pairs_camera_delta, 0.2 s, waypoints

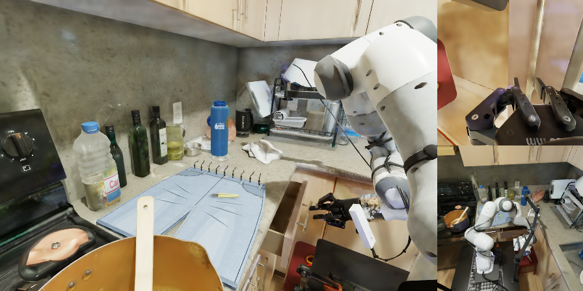R 373 261 819, -71 29 64, -44 -89 -8, 34. Camera 432, 1 -94 -34

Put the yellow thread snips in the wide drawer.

position x=+18 y=-19 z=-24 rotation rx=+0.0 ry=+0.5 rz=+0.2 grip=+1
